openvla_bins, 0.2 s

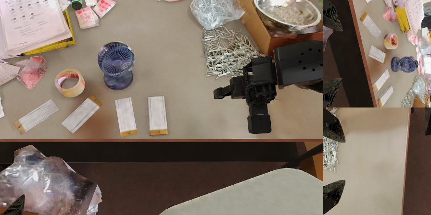R 229 -38 810, -2 13 99, -100 7 -3, 77. L -387 204 627, 25 -43 87, 95 27 -14, 92. Camera 815, 0 -45 -89

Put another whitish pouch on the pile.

143 129 122 128 128 128 214 128 128 128 128 128 128 255
